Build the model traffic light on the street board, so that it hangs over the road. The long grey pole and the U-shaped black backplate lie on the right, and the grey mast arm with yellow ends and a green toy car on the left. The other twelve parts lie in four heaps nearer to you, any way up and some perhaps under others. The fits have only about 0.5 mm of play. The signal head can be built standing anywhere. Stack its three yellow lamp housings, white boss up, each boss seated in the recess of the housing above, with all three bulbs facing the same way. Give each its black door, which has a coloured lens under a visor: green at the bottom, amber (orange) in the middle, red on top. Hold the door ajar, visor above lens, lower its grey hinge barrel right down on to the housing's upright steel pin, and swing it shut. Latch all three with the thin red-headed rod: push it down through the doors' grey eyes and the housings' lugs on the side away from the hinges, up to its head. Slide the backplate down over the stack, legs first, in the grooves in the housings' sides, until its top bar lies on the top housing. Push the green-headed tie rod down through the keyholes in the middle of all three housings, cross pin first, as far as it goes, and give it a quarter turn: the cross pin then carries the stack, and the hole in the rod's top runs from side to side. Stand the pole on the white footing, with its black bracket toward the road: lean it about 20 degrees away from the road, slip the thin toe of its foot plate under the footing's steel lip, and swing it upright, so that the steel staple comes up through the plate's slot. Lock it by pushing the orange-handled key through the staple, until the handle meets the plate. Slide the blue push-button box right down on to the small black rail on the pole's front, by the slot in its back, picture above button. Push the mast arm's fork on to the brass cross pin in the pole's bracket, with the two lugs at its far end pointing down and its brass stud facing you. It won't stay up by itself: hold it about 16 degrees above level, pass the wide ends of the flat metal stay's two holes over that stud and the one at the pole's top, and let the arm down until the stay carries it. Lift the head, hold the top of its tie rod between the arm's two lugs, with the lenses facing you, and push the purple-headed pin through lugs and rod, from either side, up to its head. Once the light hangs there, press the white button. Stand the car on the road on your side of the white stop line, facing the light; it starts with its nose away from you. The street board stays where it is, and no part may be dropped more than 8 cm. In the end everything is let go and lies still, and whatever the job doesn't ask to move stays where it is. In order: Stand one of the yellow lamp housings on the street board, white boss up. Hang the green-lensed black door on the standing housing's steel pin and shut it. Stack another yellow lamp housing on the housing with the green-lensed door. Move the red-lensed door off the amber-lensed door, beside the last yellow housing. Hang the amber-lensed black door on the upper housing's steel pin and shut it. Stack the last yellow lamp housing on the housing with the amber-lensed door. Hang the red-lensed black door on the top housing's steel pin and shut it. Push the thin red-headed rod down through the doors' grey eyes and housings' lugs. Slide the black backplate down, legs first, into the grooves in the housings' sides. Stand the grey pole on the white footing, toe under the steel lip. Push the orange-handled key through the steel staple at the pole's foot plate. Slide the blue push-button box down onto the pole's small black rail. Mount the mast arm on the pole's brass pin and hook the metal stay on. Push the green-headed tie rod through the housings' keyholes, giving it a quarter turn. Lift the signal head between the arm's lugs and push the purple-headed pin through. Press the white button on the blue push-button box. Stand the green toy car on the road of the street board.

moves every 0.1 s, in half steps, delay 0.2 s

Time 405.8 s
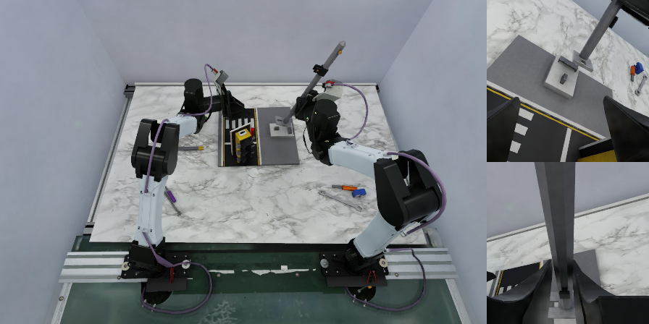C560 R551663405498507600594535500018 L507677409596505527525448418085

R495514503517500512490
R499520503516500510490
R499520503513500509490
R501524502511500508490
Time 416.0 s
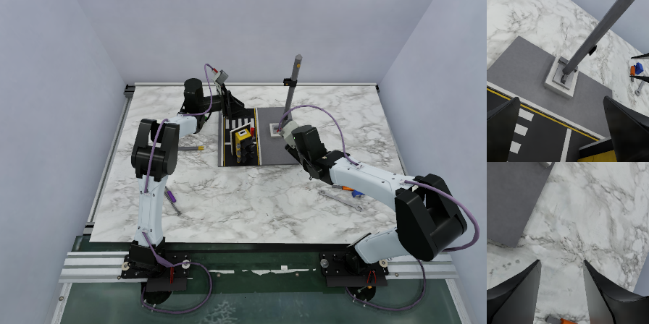C560 R563689366511568573562438548041 L507677409596505527525449418085

R582512394414456451500
R579512393411456454500
R578516395408454462500
R576522396406454466500
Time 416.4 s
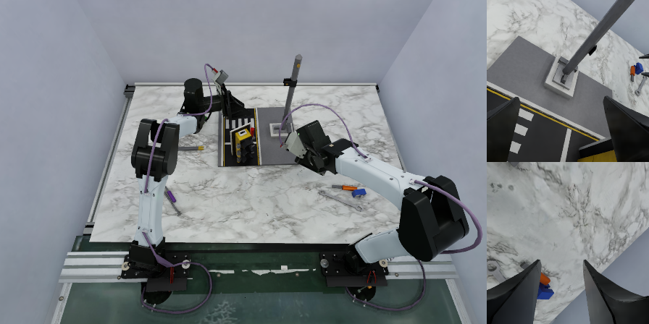C560 R574689355520586547536448578041 L507677409596505527525449418085

R573528409412460474500
R566528421420464481500
R554538442442480490500
R545548456462494494500
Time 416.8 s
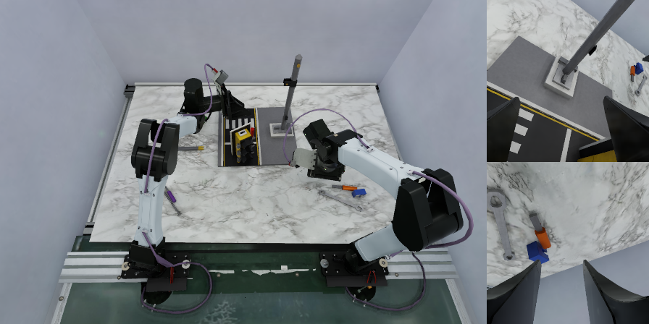C560 R584692346528594518515478596041 L507677409596505527525449418085

R529538464477500498500
R518528464482502500500
R512516465485500501500
R510512466487502500500
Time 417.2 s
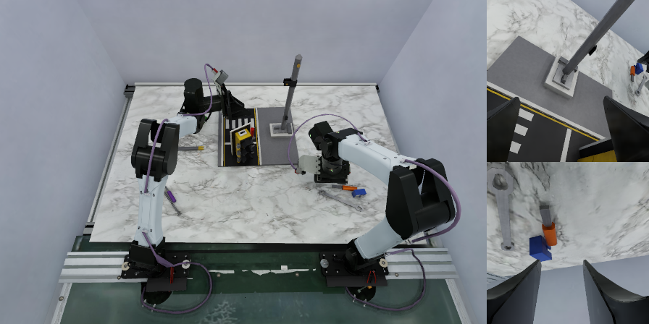C560 R588697345530595509511487599041 L507677409596505527525449418085

R510512466485502501500
R511512463485502501500
R510510466487502500500
R508508471488502499500
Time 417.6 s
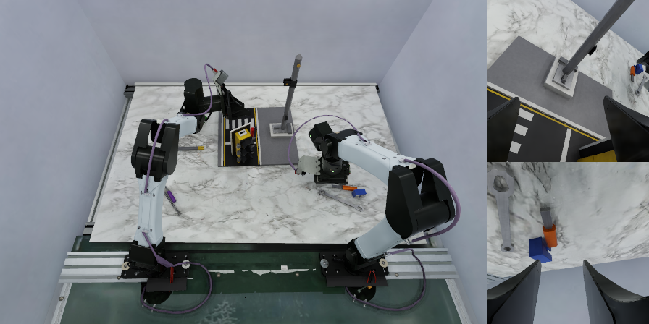C560 R589697345530595508511488599041 L507677409596505527525449418085

R505502482493500499500
R501498493
R501498497
hold
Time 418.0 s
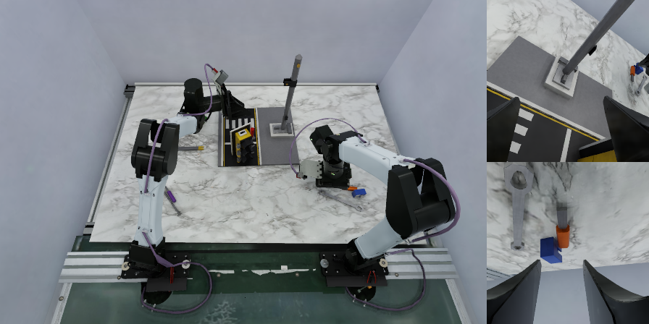C560 R590698341530595503512493599041 L507677409596505527525449418085

hold
hold
R510522502497500499496
R520546504495502498500
R523556507
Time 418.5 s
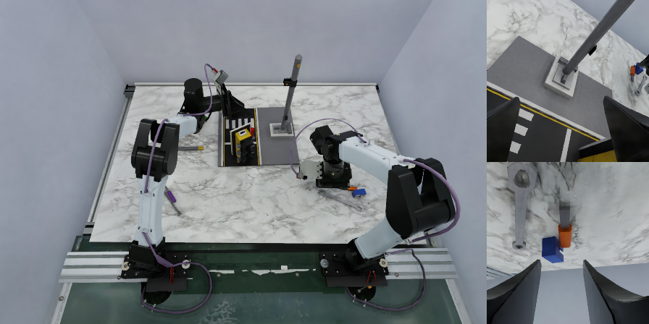C560 R590699341530595502512494599041 L507677409596505527525449418085

R520558510
R508540516
R501524520507498501500
R497518521507498501500
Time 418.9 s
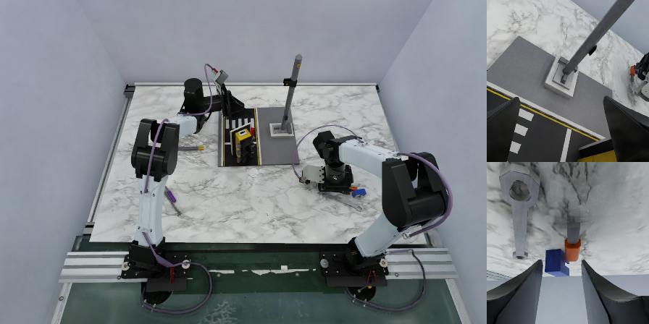C560 R594706339531595497514499599038 L507677409596505527525449418085

R497516517
R499514512
R498512510
R500508509
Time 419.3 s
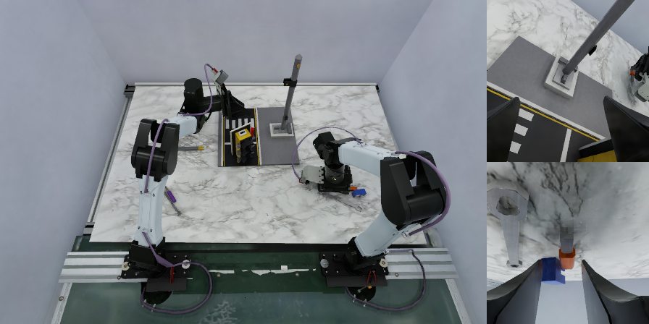C560 R594708340531595499513497599038 L507677409596505527525449418085

R499508507
R499508507
R499508507
R499506507
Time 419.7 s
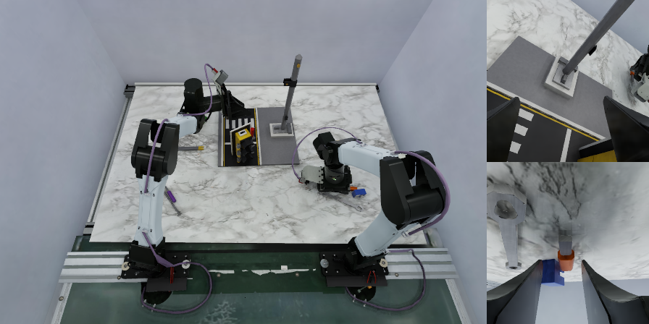C560 R594708341531595499513497599038 L507677409596505527525449418085

R500502504
hold
hold
hold
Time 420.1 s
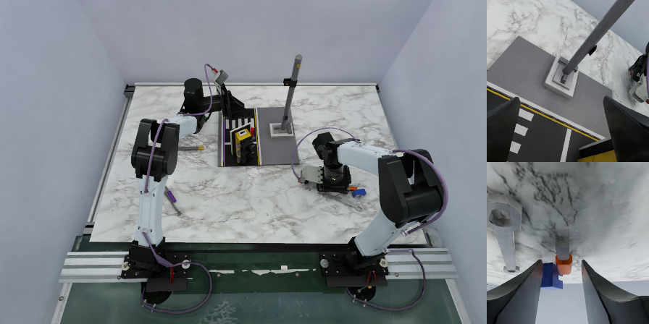C560 R593709341531595499513496599038 L507677409596505527525449418085

hold
R501498502500500500462
R501498502500500500462
R500498500500500500475
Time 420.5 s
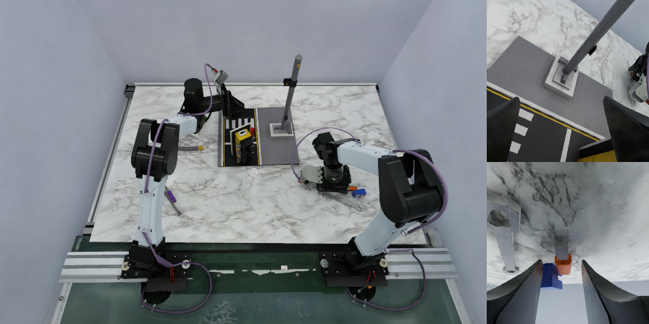C560 R593709341530595500513496599024 L507677409596505527525449418085

R500498500500500500485
R501498502500500500485
R501498502500500500485
R500474500
R500450500
R500426500
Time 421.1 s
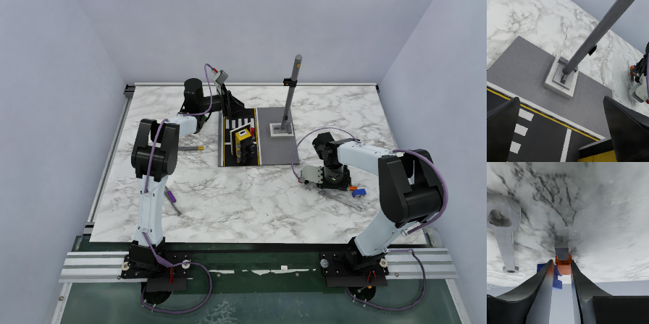C560 R594709341531595499513497599015 L507677409596505527525449418085

R499402507
R498418510507500501490
R500442504
R503470496
